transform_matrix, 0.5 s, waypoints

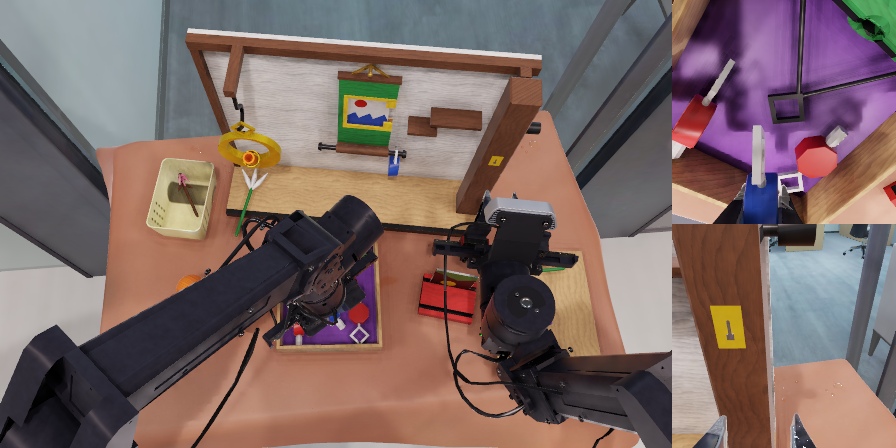R 409 -220 150, 98 -14 -14, -15 -99 -1, 32. L 291 5 68, -5 -9 -99, 59 -81 5, 14. Camera 126 -3 813, 37 0 -93, -3 -100 -1
right matrix: 0.140 -0.146 0.979 0.409 -0.026 -0.989 -0.144 -0.220 0.990 -0.005 -0.142 0.150; gripper: 0.032
left matrix: 0.806 0.590 -0.047 0.291 0.584 -0.806 -0.091 0.005 -0.092 0.046 -0.995 0.068; gripper: 0.014

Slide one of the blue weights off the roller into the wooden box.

right matrix: 0.138 -0.144 0.980 0.409 -0.026 -0.990 -0.142 -0.220 0.990 -0.006 -0.140 0.150
left matrix: 0.791 0.602 -0.105 0.284 0.597 -0.798 -0.078 0.010 -0.130 -0.001 -0.991 0.060; gripper: 0.000
